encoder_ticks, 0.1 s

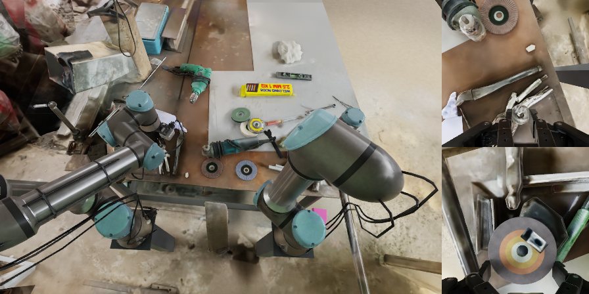R joints 47 -86 135 -139 -90 -24, 373 -500 29, 0 0 -100, 33 94 -1, 87. L joints 52 -110 134 -115 -90 -104, 330 241 137, 0 0 -100, -91 41 0, 28. Camera -135 -33 1038, 46 1 -89, 4 -100 1
2584,1071,3579,469,1020,1776,87,2638,801,3576,740,1025,866,28

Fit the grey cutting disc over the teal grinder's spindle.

2583,1071,3580,469,1020,1776,48,2638,801,3576,740,1025,866,0
